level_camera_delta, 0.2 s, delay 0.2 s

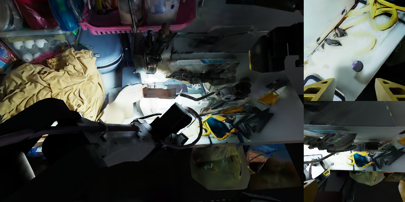R 257 239 233, -4 88 48, 100 0 9, 94. L 97 570 199, 42 84 36, 68 -3 -73, 44. Camera 639, 3 87 50, 100 -3 0

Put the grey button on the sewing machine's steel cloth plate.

R500500500 L504527498494499512501
